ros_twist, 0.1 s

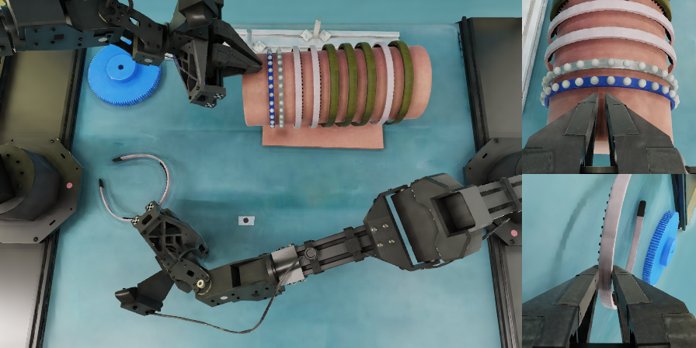R -43 210 41, 63 60 -49, 31 38 87, 8. L 152 25 211, 5 -84 -54, -100 -6 -1, 0. Camera -149 2 690, 26 3 -96, 1 -100 -2

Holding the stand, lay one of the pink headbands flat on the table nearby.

right_twist: {linear: {x: -0.003, y: -0.003, z: -0.023}, angular: {x: -0.05, y: 0.00, z: 0.04}}
right_gripper: {position: 0.000}
left_twist: {linear: {x: -0.004, y: -0.006, z: 0.000}, angular: {x: 0.00, y: 0.00, z: 0.00}}
left_gripper: {position: 0.000}
